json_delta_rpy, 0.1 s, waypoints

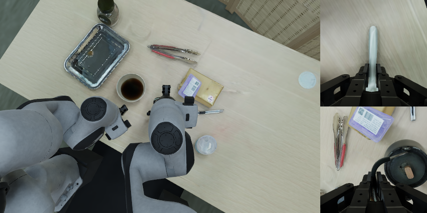R 434 6 191, 38 17 -91, -82 -39 -42, 7. L 294 159 31, 0 0 -100, -88 48 0, 11. Camera 312 -34 1001, 11 5 -99, 45 -89 0

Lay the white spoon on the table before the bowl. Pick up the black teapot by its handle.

{"right": {"position": {"x": 2.9, "y": 2.7, "z": 1.1}, "rotation": {"roll": 0.2, "pitch": -0.4, "yaw": 0.0}, "grip": 0.00}, "left": {"position": {"x": -0.8, "y": -0.2, "z": -4.0}, "rotation": {"roll": 0.1, "pitch": 0.4, "yaw": 0.2}, "grip": 0.00}}
